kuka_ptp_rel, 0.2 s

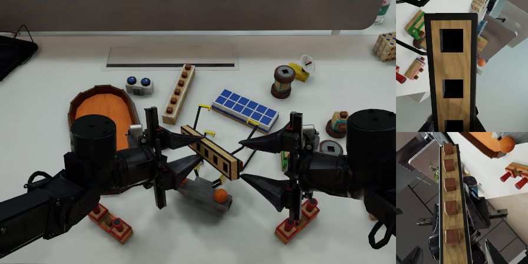R joints 20 72 49 -2 -45 100, 303 -67 229, 36 88 -30, -55 -6 -83, 54. L joints -28 87 50 19 30 -109, 350 11 198, 47 -84 -27, 56 4 83, 31. Camera -1 3 698, 61 1 -79, 0 -100 -2

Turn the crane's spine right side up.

R: PTP_REL {A1 -0.07, A2 -0.16, A3 -0.01, A4 -0.27, A5 0.19, A6 -0.30}
R: GRIP(54.4)
L: PTP_REL {A1 -0.06, A2 -0.05, A3 -0.11, A4 0.06, A5 -0.05, A6 -0.02}
L: GRIP(18.4)
